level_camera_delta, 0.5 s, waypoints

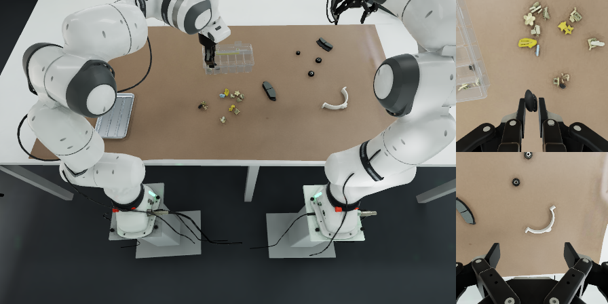R 418 650 819, 6 100 -6, 100 -6 -4, 87. L -80 792 778, 0 100 0, -10 0 -100, 17. Camera 987, -2 90 43, 100 2 0

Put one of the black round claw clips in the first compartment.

R500500500500500500501 L493515529501533500483
